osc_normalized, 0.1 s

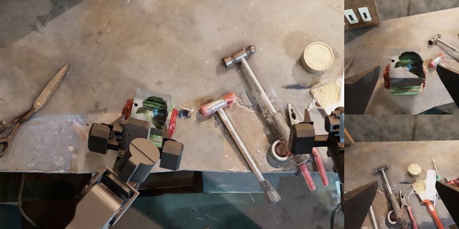R 349 -309 276, 77 2 -63, 0 -100 -3, 86. L 359 59 207, 75 -22 -63, -28 -96 -1, 85. Camera 153 11 1362, 19 -1 -98, -6 -100 0

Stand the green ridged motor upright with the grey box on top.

done
